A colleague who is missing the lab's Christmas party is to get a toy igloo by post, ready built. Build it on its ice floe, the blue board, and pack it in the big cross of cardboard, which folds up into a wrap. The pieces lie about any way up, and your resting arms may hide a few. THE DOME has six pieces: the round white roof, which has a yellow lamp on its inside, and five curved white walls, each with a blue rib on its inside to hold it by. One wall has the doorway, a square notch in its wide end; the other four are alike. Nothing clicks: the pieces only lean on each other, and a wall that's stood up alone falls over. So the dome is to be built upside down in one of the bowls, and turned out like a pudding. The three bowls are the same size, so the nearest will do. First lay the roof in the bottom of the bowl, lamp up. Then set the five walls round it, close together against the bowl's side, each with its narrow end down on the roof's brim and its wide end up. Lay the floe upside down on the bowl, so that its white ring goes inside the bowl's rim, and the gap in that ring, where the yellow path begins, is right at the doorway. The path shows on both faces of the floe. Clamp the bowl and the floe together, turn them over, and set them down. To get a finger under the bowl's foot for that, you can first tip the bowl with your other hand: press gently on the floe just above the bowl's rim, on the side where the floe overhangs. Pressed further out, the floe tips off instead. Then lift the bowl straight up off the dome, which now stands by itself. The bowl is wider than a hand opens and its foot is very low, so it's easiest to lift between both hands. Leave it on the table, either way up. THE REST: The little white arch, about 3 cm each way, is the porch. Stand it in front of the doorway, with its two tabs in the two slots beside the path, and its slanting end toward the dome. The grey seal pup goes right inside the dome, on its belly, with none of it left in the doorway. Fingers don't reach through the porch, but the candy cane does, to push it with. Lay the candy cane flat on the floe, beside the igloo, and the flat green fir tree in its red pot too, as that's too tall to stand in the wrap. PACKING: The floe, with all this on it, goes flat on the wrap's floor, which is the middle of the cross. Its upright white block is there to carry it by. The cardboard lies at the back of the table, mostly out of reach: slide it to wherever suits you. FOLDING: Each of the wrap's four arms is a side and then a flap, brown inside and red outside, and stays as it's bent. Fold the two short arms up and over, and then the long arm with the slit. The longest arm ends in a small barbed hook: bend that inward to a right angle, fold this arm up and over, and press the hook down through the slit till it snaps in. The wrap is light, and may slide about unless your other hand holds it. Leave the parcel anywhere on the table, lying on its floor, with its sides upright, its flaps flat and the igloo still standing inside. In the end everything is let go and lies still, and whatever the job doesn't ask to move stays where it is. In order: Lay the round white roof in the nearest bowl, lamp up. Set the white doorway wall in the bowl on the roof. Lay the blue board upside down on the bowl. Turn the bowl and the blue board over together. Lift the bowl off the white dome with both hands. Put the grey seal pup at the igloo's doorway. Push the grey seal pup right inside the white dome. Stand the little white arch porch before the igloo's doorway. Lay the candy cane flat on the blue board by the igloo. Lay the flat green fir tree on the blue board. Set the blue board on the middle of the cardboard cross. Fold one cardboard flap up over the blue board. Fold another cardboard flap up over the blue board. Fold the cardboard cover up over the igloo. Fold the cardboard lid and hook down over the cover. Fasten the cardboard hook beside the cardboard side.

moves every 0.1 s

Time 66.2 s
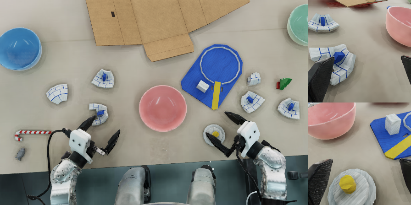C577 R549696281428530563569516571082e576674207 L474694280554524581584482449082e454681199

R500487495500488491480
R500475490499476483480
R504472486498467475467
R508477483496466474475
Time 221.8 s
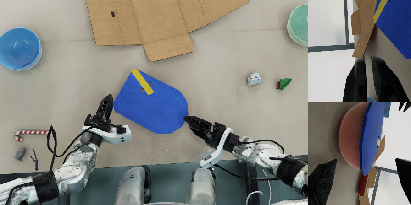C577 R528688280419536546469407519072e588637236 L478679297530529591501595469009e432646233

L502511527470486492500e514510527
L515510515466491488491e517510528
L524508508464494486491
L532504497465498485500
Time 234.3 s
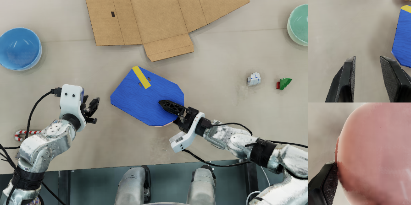C577 R510687291418532547481406529061e581647248 L465684298527565571596483479030e433658228

R499469512479504520490 L494492506504497501500
R500471513477505520490 L495493505503497501500
R500474511476505520490 L496493505503498501500
R501475510476506519490 L496493504503498500500
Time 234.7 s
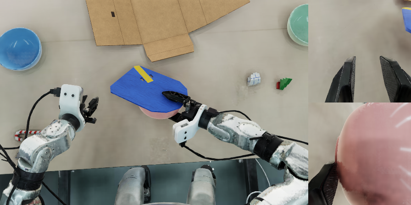C577 R511682293415532543500420560061e581645248 L465685298526565571596484479030e434659228

R501477509476506519490 L496492505503498500500
R501477509476506518490 L496492505503498500500
R501478509476506518490 L496492505503498500500
R501479508476506518490 L496492505503498501500
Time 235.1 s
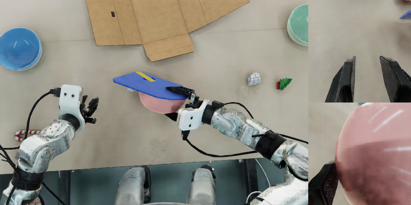C577 R512680294413532538517447583061e582644248 L465685298527565571596483479030e434659228

R502479509476507518490 L496492505503498501500
R502480509476507517490 L496492506503498501500e502504502
R503483509475507515490 L496492506504498500500e502505502
R503483508475507515490 L494491506504497501500
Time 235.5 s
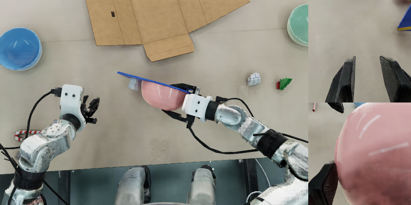C577 R513678295411531533529483594061e582644248 L465685298527565571596483479030e434660228

R503484508475507515490 L493491506504497501500
R503485507475507515490 L496493504503498501500
R503487506475507514490 L496492505503498500500
R503490505474506513490 L496492505503497501500
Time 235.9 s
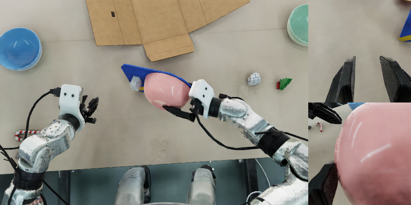C577 R514677296409529530537520591061e582643248 L465684298527565571596483479030e434660228

R503492504474506513490 L496493505503497501500
R503494503473506513490 L496492505503498500500
R502495501472505513490 L498492505503499500500
R502495501472505513490 L497492505503498500500
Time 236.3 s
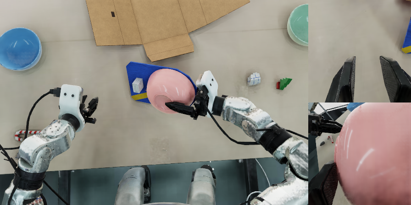C577 R515677296408527527538556574061e581644249 L464685298526565571596484479030e434660228

R502496500472505512490 L496492505503498500500
R502496500473505513490e499517498 L496492505503498500500
R502496500473504513490 L496492505503498500500
R502494501474504513490 L496492505503497500500e502504501
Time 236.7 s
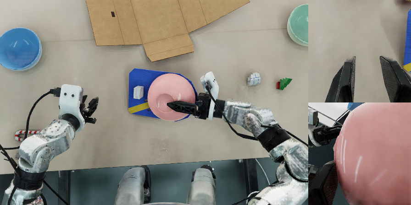C577 R516681294406525522533584544061e580649248 L465684298526565571596484479030e434660228

R502489504485503508490 L496492505503497500500e502504501
R502485506496502505490 L496494505503498501500
R501485507503501502490 L496494504503499501500
R499489505503500502490 L497495504503499501500
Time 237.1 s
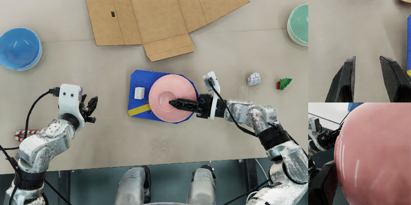C577 R517681294405524522530589534061e579653248 L464684299526564572597484480030e435661228

R499490504503500502490 L498495503
R499490504503500502490 L497495503
R498490504503500501490 L498495503
R499490504503500501490 L498496503
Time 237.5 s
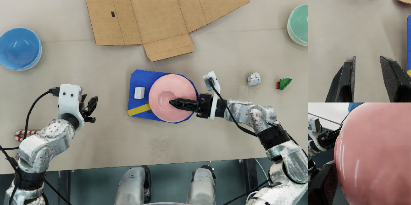C577 R517681294405523522530589534061e579653248 L464684299526564572597484479030e435661228

R499490504503500501490 L497496503
R499490504503500501490 L497496503
R499489504503500501490 L498496503
R498489504503500501490 L497496503
R498489504503500502490 L497496503
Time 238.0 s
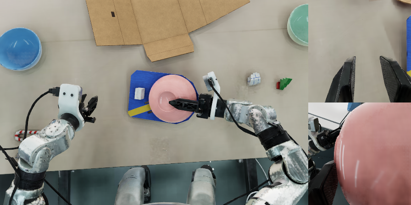C577 R517681294405524522530589533061e579653248 L464684299526564572596484479030e435661228

R498489504504500502490 L497496503
R498488504504500502490 L497496503
R498488504504500502490 L497496503
R498489504503500502490 L498496502
R499489504503500502490 L498497502
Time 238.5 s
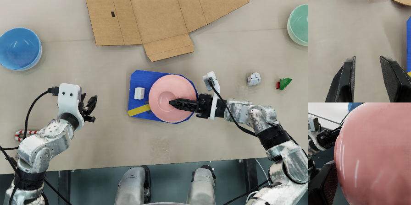C577 R517681294405524522530589534061e579654248 L464683299526563573597484480030e435661228

R499489504503500502490 L499498501
R499489504503500502490
R499490504503500501490
R499490504503500501490
R499491504503500501490
R499491504503500501490
R499491504503500501490
R500496500493501506490
R501500497482502511490
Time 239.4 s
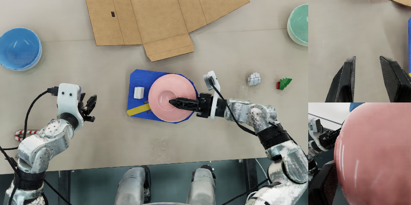C577 R517680294405521521527592529061e579655248 L464683299525563573597484480030e435661228

R502507494475503514490
R505509493474502514490
R505513495481502509490
R503517496486501505490
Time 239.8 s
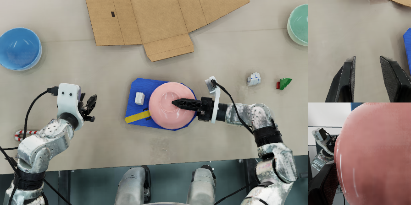C577 R518685293403514520515599501061e575661248 L464683299525563574597484480030e435661228

R500518497493500502490e489511502
R500521497496499498490e489511502
R501513498 L502501499
R503509500 L504501499
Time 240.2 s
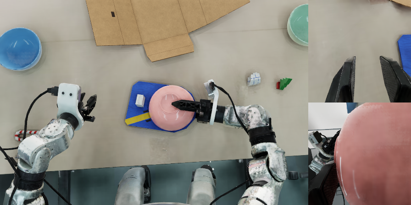C577 R518691292403515520515599496061e572664248 L464682299525563574597485480030e435662228

R500505498 L517504495
R498504498 L530507490
R498503498 L542510486
R498503498 L545511484e520525508
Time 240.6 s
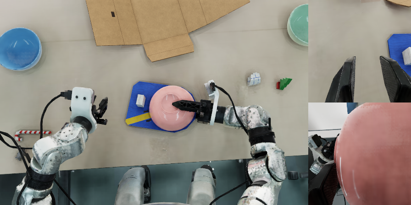C577 R519691292403514520514599496061e571665248 L473684297524562575597485481030e438666230

R498502498 L547512483e524526509
R498502498 L546511483
R498502498 L545512482
R498502498e496504500 L547512482
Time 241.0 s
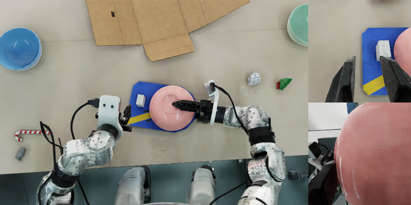C577 R518691292403514520514599496061e571665248 L489687293525562575597484481030e446674233

R498502497e496504500 L532509487
R500502498 L515505493
R501502498 L505503497
R499502497 L505502497
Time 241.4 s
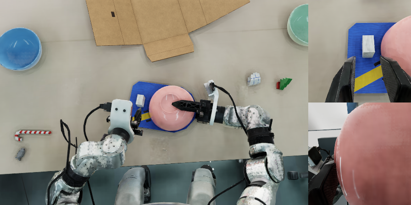C577 R518691292403514520514599496061e570666248 L494688291524562574597485481030e450677234

R499502498 L505502497
R499502498 L505503497
R499502497 L505503497
R499502497 L505503497
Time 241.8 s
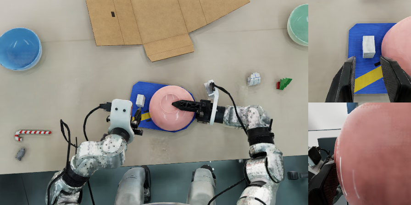C577 R518691292403514520514599496061e570666248 L494688292524562575597485481030e450677234

R499502497 L505503497
R499502497 L505503496
R499502497 L504502497
R499502498 L504502497
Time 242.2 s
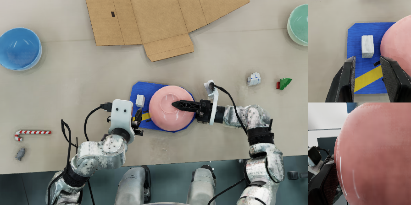C577 R518691292403514520514599496061e570666248 L494688291524562574597485481030e450677234

R500502498 L504502497
R500502499 L504501497
R500502499 L504502498
R500502499 L504502498
R500502499 L504502498
R500502499 L503502498
R500502499 L503502498
R500502499 L502501498
R500502499 L502501498
R500502499 L502501498
R500502499 L502501498
L502501498
L502501498
L505510504498499499500
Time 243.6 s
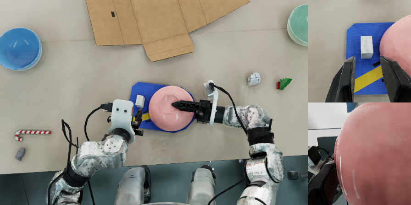C577 R518691292403514519514599497061e570666248 L495689291525562574597485481030e451677234

L507517509497499499500
L504516510
L502513510499499501500
L504511510
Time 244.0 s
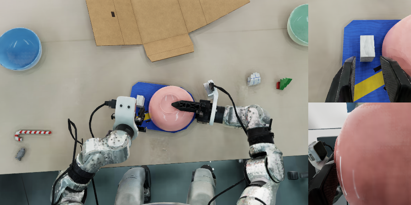C577 R518691292403514519514599497061e570666248 L496694294524564573597484482030e453678235

L504511510500499501500
L503507507
L502505506
L503505506
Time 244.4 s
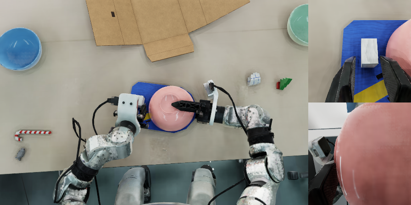C577 R518691292403514519514599497061e570666248 L497697297523565573597485483030e454678236

L503505507
L503504506
L503503506
L504504506
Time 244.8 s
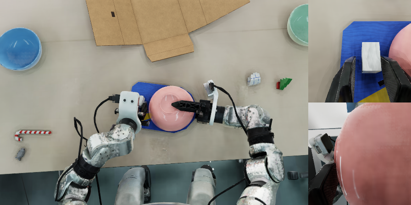C577 R518691292403515519514599497061e570666248 L497699299522565573597485483030e455678236

L503502505
L502501503
L502499501
L502499501500500499470
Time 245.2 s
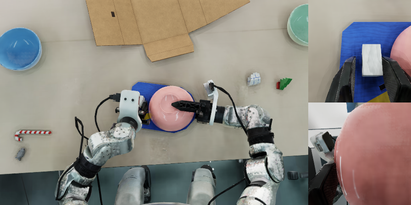C577 R518691292403515519514599497061e570666248 L497699299522565573597485484024e455678237

L502499501500500499470
L502499501500500499483
L502499501500500499483
L502499501500500499483
L502499501
L502499501
L502499501
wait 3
L502499501
L501499501
R500500500500500500514
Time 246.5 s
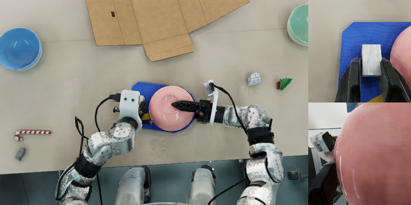C577 R518691292403515519514599496062e570666248 L497699299522565573597485483018e455678237

R500500500500500500511 L502499501
R500500500500500500508 L502499501
R500496503
R500496503
R500496503
R500496503
R500496503
R501496503
R501496502
R508495501
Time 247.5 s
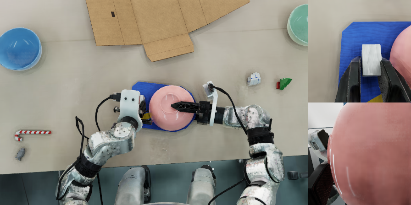C577 R519692291403517518516599495071e571665248 L497699300522565573598485484018e456678237

R513494499
R523494496
R528494493
R537494491
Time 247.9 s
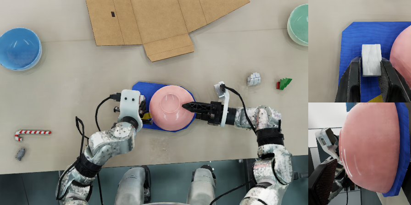C577 R527690290403515519515599496071e575662247 L498699300522565573597485484018e456678237

R542494490
R543494489504500496500 L500499499501501501490
R541492489508500492500
R538490489515499487500 L500500498502502503490
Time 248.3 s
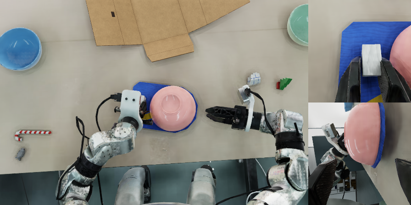C577 R543688287404521520522598501071e581656243 L498699299523565573597485483018e456678237

R535490488520498483500 L499500498503503506490
R534488489523498481500 L498500498503504507490
R533486492525498480500 L498500498503504507490
R519487498518498488500 L499499498503503507490
